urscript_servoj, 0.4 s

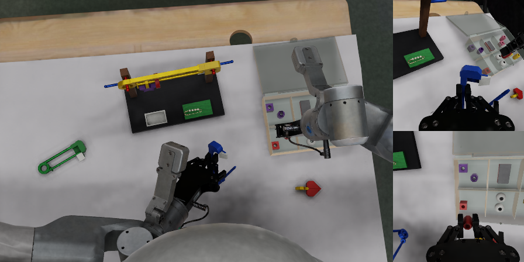R joints 43 60 -70 -116 135 36 -65, 319 -186 116, 11 17 -98, 3 -99 -16, 14. L joints -41 40 111 -120 -67 -18 52, 278 -30 120, 66 -55 -51, -44 -84 33, 5. Camera 133 11 1190, 19 -2 -98, -8 -100 0
servoj([0.7433, 1.0416, -1.2185, -2.0186, 2.3633, 0.6234, -1.1290]) # right
rq_move(203) # right
servoj([-0.7146, 0.6932, 1.9441, -2.0889, -1.1729, -0.3206, 0.9038]) # left
rq_move(238) # left

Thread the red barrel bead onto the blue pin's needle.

servoj([0.6841, 1.0925, -1.1812, -2.1511, 2.4047, 0.4560, -1.0346]) # right
rq_move(255) # right
servoj([-0.7068, 0.6754, 1.9747, -2.0302, -1.0679, -0.3276, 0.9173]) # left
rq_move(255) # left
